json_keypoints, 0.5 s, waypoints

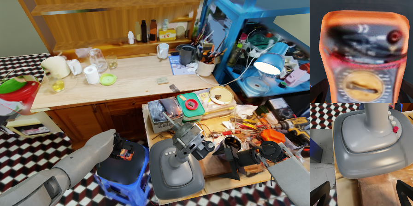R 370 -220 173, 0 71 -71, 100 1 0, 89. L 538 278 -97, 4 -3 -100, -97 24 -5, 88. Base. Camera 160 58 863, 63 0 -78, 0 -100 0
{"right": {"points": [370.6, -304.6, 257.9, 315.4, -220.3, 172.8, 424.7, -219.2, 173.2]}, "left": {"points": [533.5, 281.1, 23.1, 485.9, 291.2, -99.2, 590.9, 265.1, -94.3]}, "base": [0.0, 0.0, 0.000]}

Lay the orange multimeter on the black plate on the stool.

{"right": {"points": [370.7, -304.5, 257.9, 315.1, -220.2, 172.9, 425.1, -219.3, 173.1]}, "left": {"points": [532.6, 270.4, 61.4, 485.1, 279.9, -61.4, 591.3, 252.3, -55.4]}}
